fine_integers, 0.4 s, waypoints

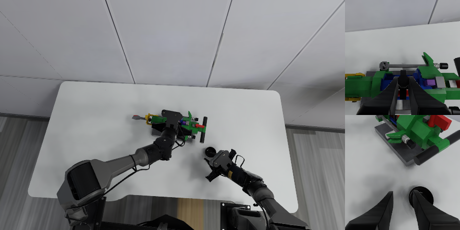R 224 -192 86, 51 54 -67, 73 -68 0, 29. L 364 -34 139, 70 -14 -70, -17 -99 2, 16. Camera 58 -45 958, 38 3 -92, 5 -100 -1
22447,-19225,8650,-23945,-10363,-10592,2934,36428,-3435,13850,28111,-2260,11771,1564

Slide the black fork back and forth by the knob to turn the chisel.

22460,-19244,8653,-23966,-10346,-10600,2978,36985,-3,13254,28768,-1773,11738,0
